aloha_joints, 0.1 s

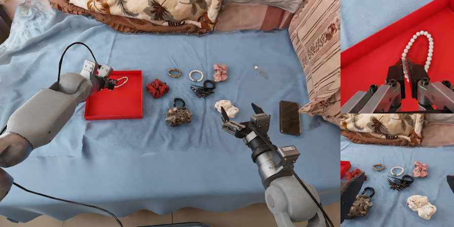R joints -102 77 35 126 13 -11 -4, 417 -222 254, 95 12 -29, 12 -99 0, 100. L joints 23 -60 24 -52 -40 24 12, 685 214 20, 59 -27 -76, -46 -88 -5, 6. Camera 104 29 820, 46 -6 -89, -5 -100 4
[0.396, -1.055, 0.415, -0.902, -0.693, 0.416, 0.216, 0.05, -1.786, 1.346, 0.615, 2.207, 0.220, -0.186, -0.073, 1.00]

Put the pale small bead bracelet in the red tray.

[0.396, -1.060, 0.419, -0.894, -0.687, 0.412, 0.209, 0.21, -1.786, 1.346, 0.615, 2.207, 0.220, -0.186, -0.073, 1.00]
